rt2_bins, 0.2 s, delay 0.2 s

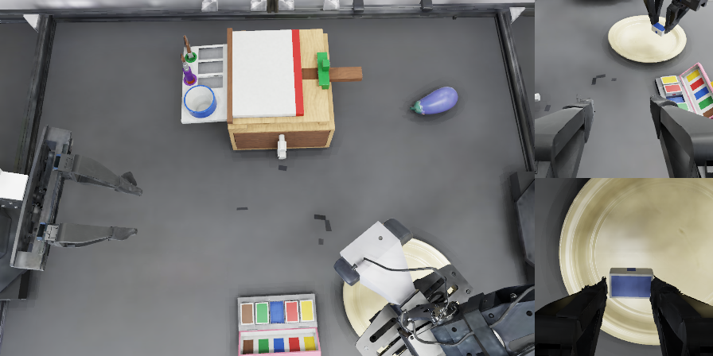R -113 -159 60, 13 0 -99, 60 -79 7, 29. L -3 167 215, -8 -95 -32, -100 9 -1, 40. Camera -116 8 679, 30 1 -95, -1 -100 -1

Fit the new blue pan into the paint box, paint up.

0 128 147 127 122 131 155 157 128 128 128 128 128 128 92
